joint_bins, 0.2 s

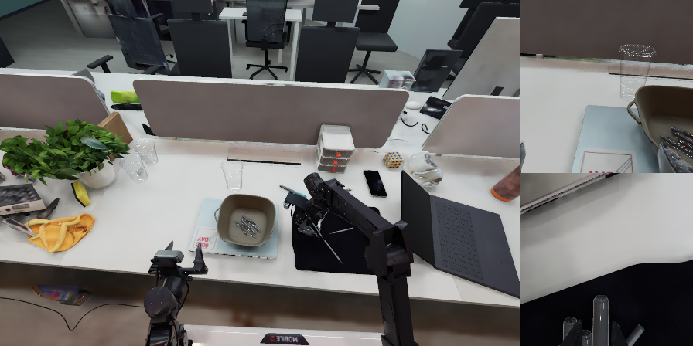R joints 22 129 108 -57 -13 -40, 430 -75 37, 7 29 -95, 90 -43 -7, 19. L joints 6 2 1 2 7 -5, 251 309 165, 100 0 -4, 0 -100 7, 86. Camera -43 72 859, 66 2 -75, 4 -100 1

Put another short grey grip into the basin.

128 130 123 135 128 128 56 128 128 128 128 128 128 255
